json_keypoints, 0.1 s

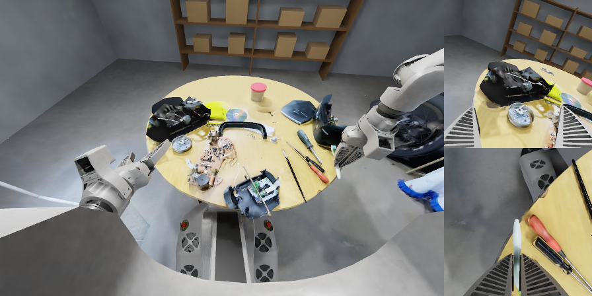R 238 -420 60, 1 0 -100, 29 96 0, 9. L 214 252 175, 93 -1 -38, 12 -94 33, 119. Base. Head 0 50. Camera -115 23 572, 64 0 -77, 0 -100 0
{"right": {"points": [236.8, -419.8, 179.9, 233.2, -433.8, 59.8, 241.8, -405.7, 59.9]}, "left": {"points": [102.4, 253.7, 220.2, 221.9, 186.9, 197.7, 205.1, 317.4, 152.2]}, "base": [0.0, 0.0, 0.000], "head": [0.000, 0.874]}

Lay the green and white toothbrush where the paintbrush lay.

{"right": {"points": [234.4, -416.8, 180.6, 230.6, -429.7, 60.6, 238.1, -404.5, 60.5]}, "left": {"points": [102.2, 253.7, 220.5, 221.7, 186.9, 198.0, 205.0, 317.4, 152.5]}}
